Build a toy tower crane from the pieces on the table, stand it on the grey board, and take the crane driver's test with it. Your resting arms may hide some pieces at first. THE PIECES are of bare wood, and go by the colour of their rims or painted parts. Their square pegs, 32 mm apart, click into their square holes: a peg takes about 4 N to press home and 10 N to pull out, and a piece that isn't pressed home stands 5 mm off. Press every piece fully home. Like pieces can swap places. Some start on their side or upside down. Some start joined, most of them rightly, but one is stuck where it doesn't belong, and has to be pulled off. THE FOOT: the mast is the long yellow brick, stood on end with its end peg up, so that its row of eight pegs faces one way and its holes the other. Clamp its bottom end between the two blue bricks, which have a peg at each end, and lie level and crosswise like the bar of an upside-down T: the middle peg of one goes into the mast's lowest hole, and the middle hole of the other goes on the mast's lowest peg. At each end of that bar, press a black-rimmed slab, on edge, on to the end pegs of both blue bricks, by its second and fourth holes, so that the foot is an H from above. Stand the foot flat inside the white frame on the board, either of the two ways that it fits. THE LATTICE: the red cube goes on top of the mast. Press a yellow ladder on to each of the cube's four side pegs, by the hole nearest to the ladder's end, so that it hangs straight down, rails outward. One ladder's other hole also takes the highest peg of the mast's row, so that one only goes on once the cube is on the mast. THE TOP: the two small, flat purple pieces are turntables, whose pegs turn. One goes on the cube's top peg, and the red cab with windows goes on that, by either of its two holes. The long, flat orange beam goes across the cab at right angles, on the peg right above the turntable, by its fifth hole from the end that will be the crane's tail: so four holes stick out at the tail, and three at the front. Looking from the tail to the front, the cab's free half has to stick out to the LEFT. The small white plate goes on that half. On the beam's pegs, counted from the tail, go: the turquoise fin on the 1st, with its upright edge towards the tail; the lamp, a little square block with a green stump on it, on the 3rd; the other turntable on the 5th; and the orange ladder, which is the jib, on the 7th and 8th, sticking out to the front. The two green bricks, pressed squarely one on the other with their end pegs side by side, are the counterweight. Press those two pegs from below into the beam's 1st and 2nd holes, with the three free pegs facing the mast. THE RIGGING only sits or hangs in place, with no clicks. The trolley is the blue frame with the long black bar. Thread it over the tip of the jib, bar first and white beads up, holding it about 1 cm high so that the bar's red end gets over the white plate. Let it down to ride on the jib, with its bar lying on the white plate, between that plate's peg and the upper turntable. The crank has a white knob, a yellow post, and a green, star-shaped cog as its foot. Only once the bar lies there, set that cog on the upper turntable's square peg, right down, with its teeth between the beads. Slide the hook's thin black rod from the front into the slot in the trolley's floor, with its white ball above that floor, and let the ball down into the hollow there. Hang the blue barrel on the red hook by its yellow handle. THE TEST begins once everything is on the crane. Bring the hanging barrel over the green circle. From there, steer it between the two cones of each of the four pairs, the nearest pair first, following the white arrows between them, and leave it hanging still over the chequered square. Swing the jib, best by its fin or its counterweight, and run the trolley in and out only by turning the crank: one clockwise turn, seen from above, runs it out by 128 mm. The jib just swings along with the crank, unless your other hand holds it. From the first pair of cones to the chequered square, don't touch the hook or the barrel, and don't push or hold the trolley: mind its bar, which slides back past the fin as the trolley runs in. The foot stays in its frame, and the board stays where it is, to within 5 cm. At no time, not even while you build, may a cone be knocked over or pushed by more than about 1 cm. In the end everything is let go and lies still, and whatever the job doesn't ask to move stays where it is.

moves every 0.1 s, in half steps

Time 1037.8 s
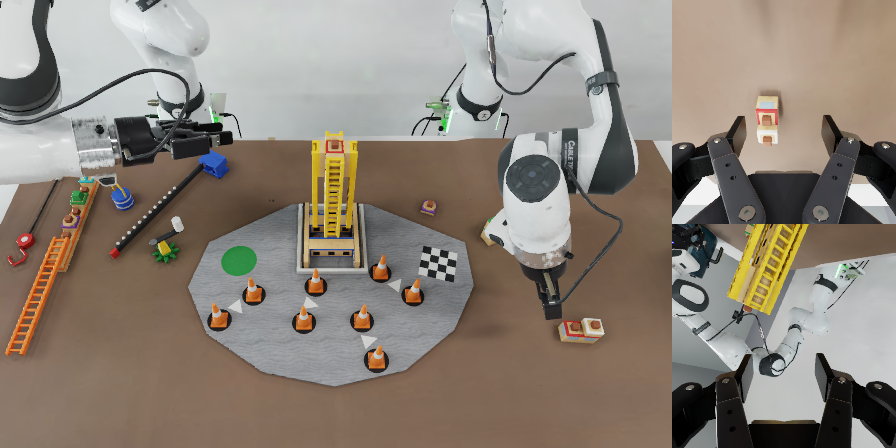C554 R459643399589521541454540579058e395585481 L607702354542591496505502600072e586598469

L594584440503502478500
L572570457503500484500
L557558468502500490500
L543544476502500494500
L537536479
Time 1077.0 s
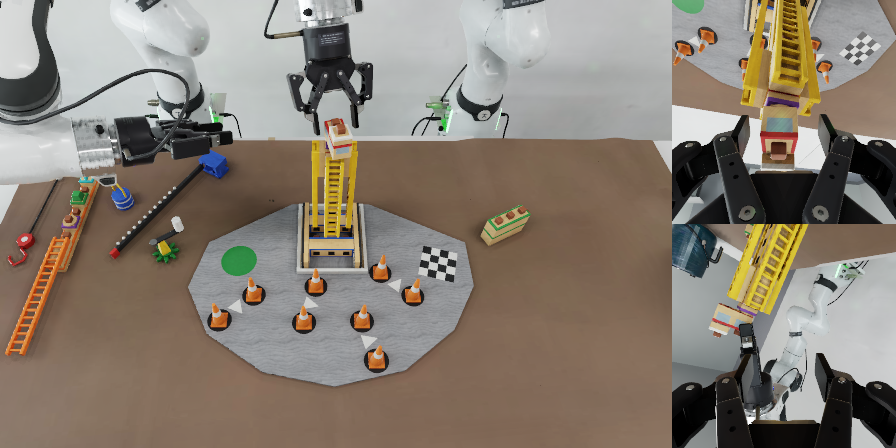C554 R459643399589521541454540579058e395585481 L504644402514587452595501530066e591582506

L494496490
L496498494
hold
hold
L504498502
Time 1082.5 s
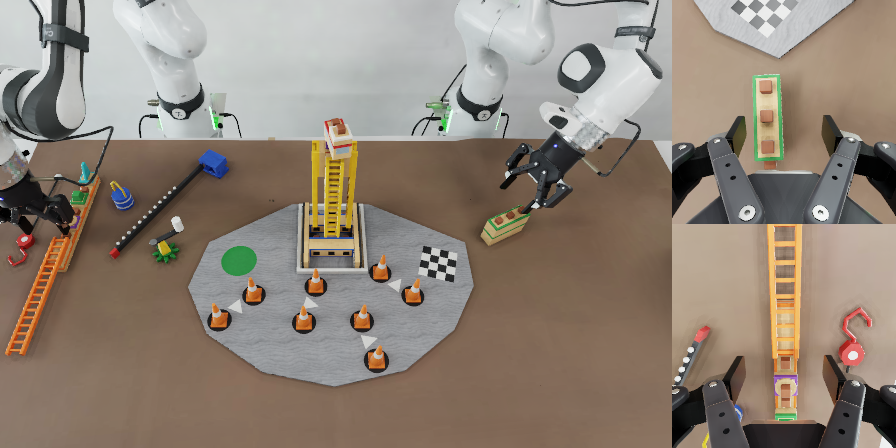C554 R361705388501600501400501500071e393583488 L600701414454586478457500590072e644592532

L521492467500490500500
L521490467500490500500
L521490467500490500500
L519492473500494498500
L513498480
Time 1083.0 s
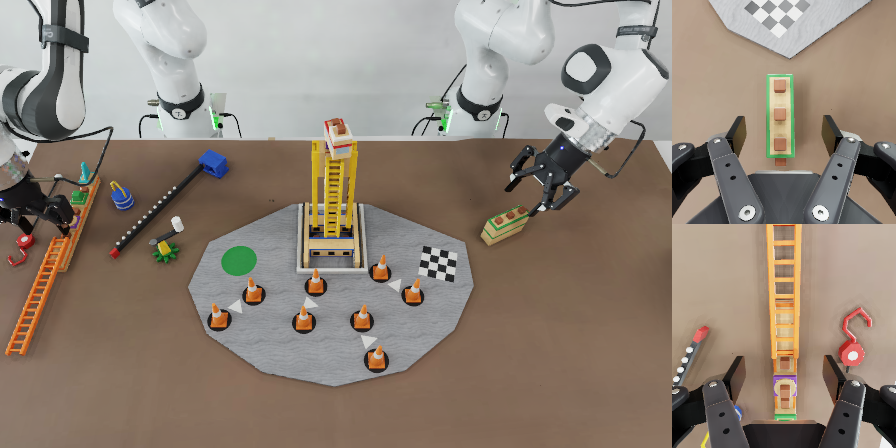C554 R361705388501600501400501500071e393583488 L602700410455586476454500589072e643591531

L506500490
hold
hold
L498498504
L496496504
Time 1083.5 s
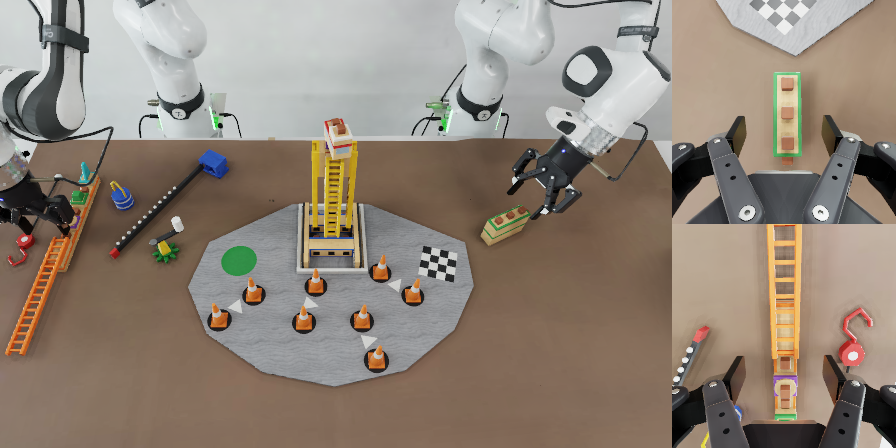C554 R361705388501600501400501500071e393583488 L603700409456587477453500588072e641590529

L496496504
L496496504
L496496504
L496496504
L496498504
L496498504
L496498504
L496498504
L498496504
L498496502
L498496502
L498496502
hold
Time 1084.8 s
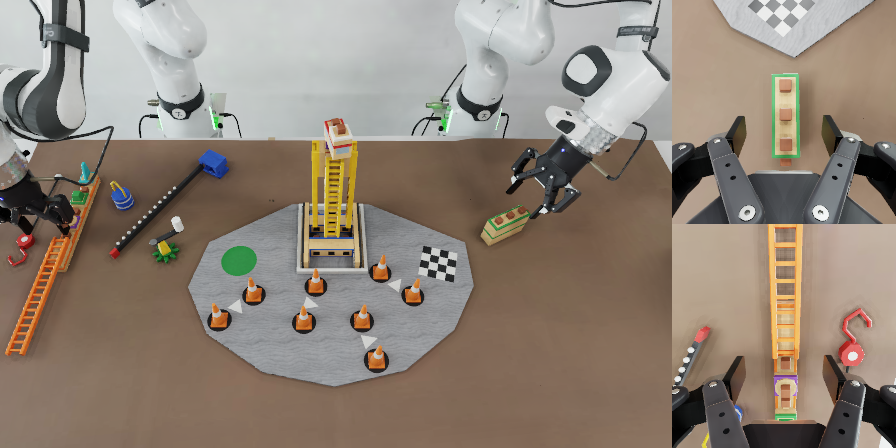C554 R361705388500600500400500500071e393583488 L602700409456587477453500589072e642590529

hold
hold
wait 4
L498508498
L496514498
L490528494
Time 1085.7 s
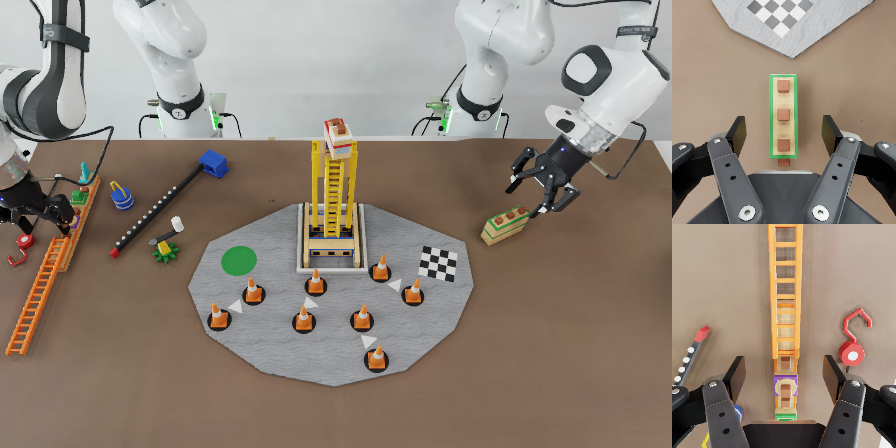C554 R361705388500600501400500500071e393583488 L602700410455586476453500589072e642590529

L484538489
L481546485
L483550483
L489550480
L495552480502498492500
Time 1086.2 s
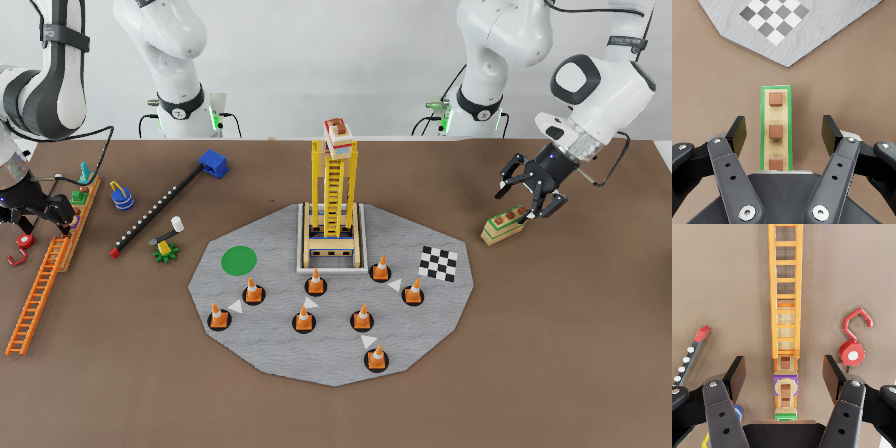C554 R361705388500600501400500500071e393583488 L597705409452584475454500589072e644591525

L499548480502498492500
L501546480502498490500
L505538482502498490500
L509532484502498490500
L513524484502498490472
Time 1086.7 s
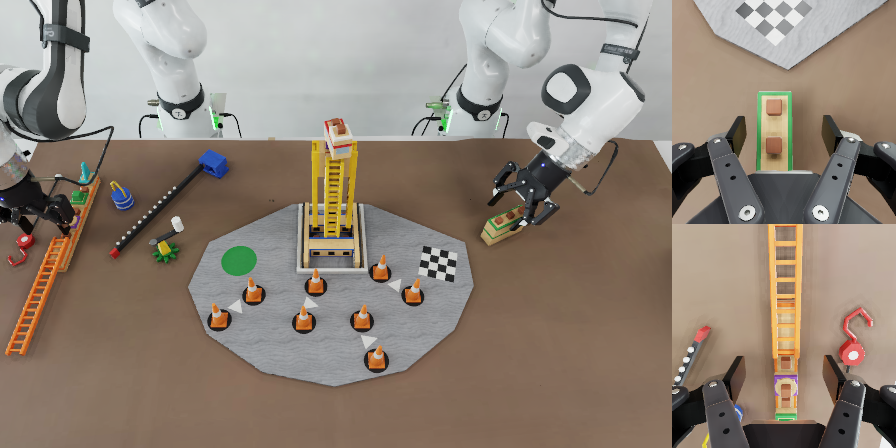C554 R361705388500600501400500500071e393583488 L595710408452584475453499588072e644590519

L515518487500500492472
L515516487500500492465
L515516487500500492481
L513516486502498492490
L510514488502500492500
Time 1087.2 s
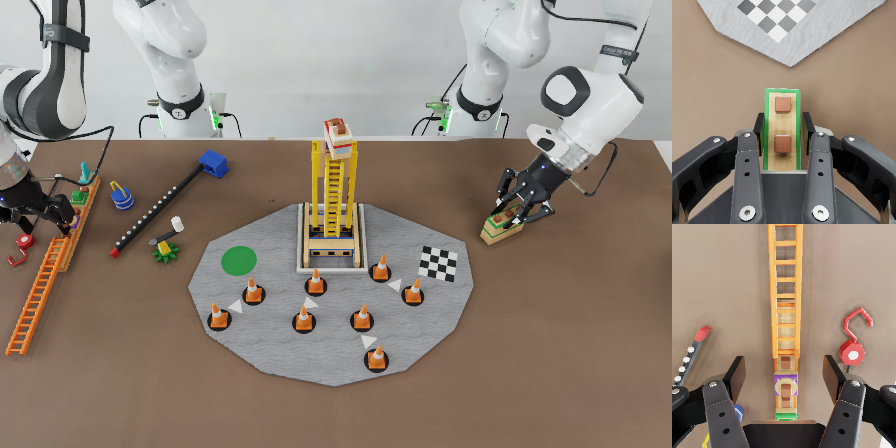C554 R361705388500600501400500500071e394583489 L596711408453585475453500588035e643590518

L508510490502500492500
L508506492
L506502496
hold
hold
